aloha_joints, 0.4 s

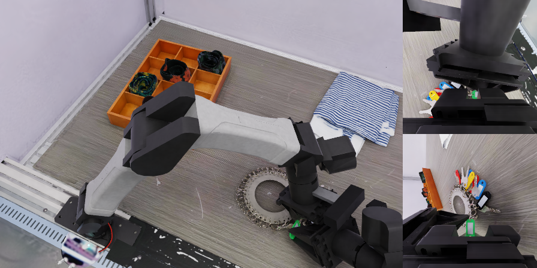R joints 30 45 13 -13 -17 70, 145 -116 47, 43 59 -68, -35 -59 -73, 18. L joints -60 123 97 -47 24 51, 194 -105 35, -23 -43 -87, -91 42 3, 0. Camera -126 -3 719, 53 22 -82, 40 -92 1
[-1.042, 2.146, 1.686, -0.823, 0.424, 0.890, 0.00, 0.531, 0.793, 0.228, -0.225, -0.300, 1.221, 0.24]

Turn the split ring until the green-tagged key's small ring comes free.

[-1.042, 2.137, 1.694, -0.832, 0.429, 0.888, 0.19, 0.517, 0.791, 0.222, -0.220, -0.300, 1.211, 0.00]
